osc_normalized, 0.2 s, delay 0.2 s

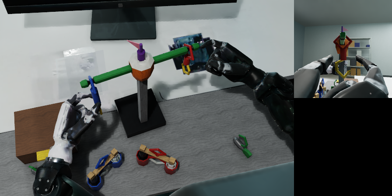R 522 -155 252, -14 86 48, 99 15 2, 40, tips 3 84 174, 5 147 186, -7 91 119, -27 92 121, -46 95 119. L 469 124 224, 16 -85 50, 98 19 1, 13, tips 14 108 163, 16 147 169, 22 103 108, 41 105 108, 58 110 104. Camera 107 80 868, 47 -10 -88, -20 -98 0

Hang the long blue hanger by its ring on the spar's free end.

[0.000, 0.000, 0.000, 0.000, 0.000, 0.000, 0.05, 0.000, 0.000, 0.000, 0.000, 0.000, 0.000, 0.000, 0.000, 0.000, 0.000, 0.000, 0.000, 0.000, 0.000, 0.000, 0.000, 0.000, 0.000, -0.014, -0.003, -0.005, 0.21, 0.000, -0.024, 0.006, 0.000, 0.041, 0.005, 0.000, 0.000, 0.000, 0.000, 0.000, 0.000, 0.000, 0.000, 0.000]
